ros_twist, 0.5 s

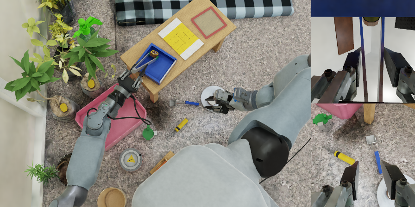R 203 -353 190, 52 37 -77, 58 -82 -1, 32. L 469 -239 312, 24 -97 0, 97 24 0, 29. Camera 96 18 1436, 19 -16 -97, -65 -76 0

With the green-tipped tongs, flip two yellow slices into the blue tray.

right_twist: {linear: {x: 0.000, y: 0.000, z: 0.000}, angular: {x: 0.00, y: 0.00, z: 0.00}}
right_gripper: {position: 0.032}
left_twist: {linear: {x: -0.003, y: -0.002, z: -0.004}, angular: {x: 0.00, y: 0.00, z: -0.01}}
left_gripper: {position: 0.028}
